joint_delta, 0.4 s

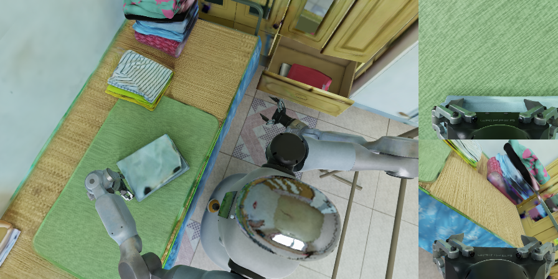R joints -150 72 57 115 -2 19 29, 85 -550 132, 80 -48 -37, -8 -69 72, 99. L joints 2 -76 29 -55 -147 1 -87, 564 70 20, -6 -8 -99, 82 -57 0, 103. Camera 144 50 1233, 11 -28 -95, -93 -37 0

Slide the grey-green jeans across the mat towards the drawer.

R516508438475323505570501 L519483490491435495499500
